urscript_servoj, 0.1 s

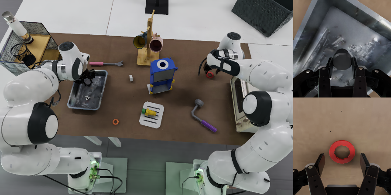R joints -19 25 20 -106 -10 129 5, 638 -409 32, 0 0 -100, 2 -100 0, 67. L joints 2 -2 -3 -137 -1 135 -29, 489 412 63, 0 1 -100, 54 -84 -1, 40. Camera -40 12 1045, 41 1 -91, 6 -100 1
servoj([-0.3395, 0.4362, 0.3408, -1.8461, -0.1816, 2.2469, 0.0838]) # right
rq_move(59) # right
servoj([0.0426, -0.0371, -0.0528, -2.3974, -0.0231, 2.3550, -0.5073]) # left
rq_move(139) # left

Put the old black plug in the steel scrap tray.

servoj([-0.3402, 0.4461, 0.3407, -1.8509, -0.1890, 2.2594, 0.0793]) # right
rq_move(58) # right
servoj([0.0426, -0.0371, -0.0528, -2.3974, -0.0242, 2.3550, -0.5073]) # left
rq_move(255) # left
